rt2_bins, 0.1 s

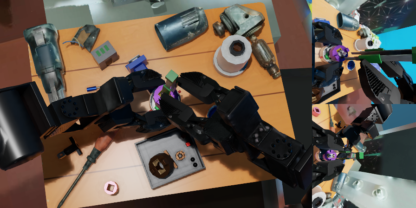R 378 7 209, 51 70 -49, 81 -59 -1, 27. L 389 19 98, 33 -77 -55, -92 -39 -1, 50. Camera 192 28 1016, 19 1 -98, 7 -100 0

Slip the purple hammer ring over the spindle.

0 128 127 129 128 128 128 174 128 128 128 128 128 128 142
